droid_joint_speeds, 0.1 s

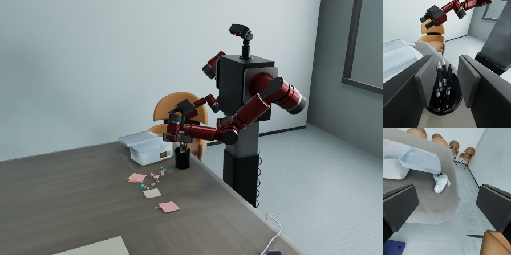R joints 51 -93 77 117 -50 -16 -155, 284 -429 139, 92 0 -38, 11 -96 27, 78. L joints -128 -112 100 -57 -59 102 85, 372 42 175, -47 -80 -37, -86 50 0, 26. Camera 939 1740 890, -32 -88 -34, -94 34 0

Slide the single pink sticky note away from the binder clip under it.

[0.00, 0.00, 0.00, 0.00, 0.00, 0.00, 0.00, 0.01, -0.01, 0.01, 0.00, -0.01, 0.00, 0.01, 0.00, 0.66]
